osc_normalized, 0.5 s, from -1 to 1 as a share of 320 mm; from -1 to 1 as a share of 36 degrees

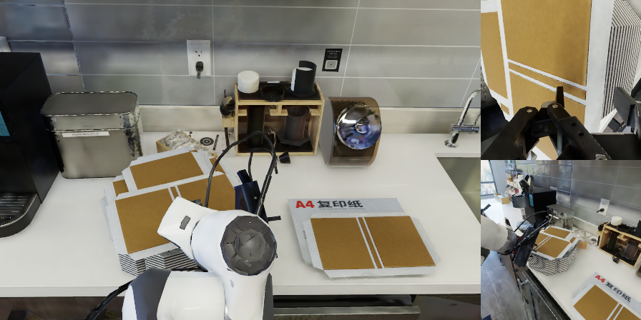R 427 -120 162, 65 29 -70, -64 -29 -71, 55. Camera -106 -212 777, 79 1 -62, 3 -100 2

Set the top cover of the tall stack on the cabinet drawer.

[-0.001, -0.003, -0.004, -0.002, 0.007, -0.006, -0.26]
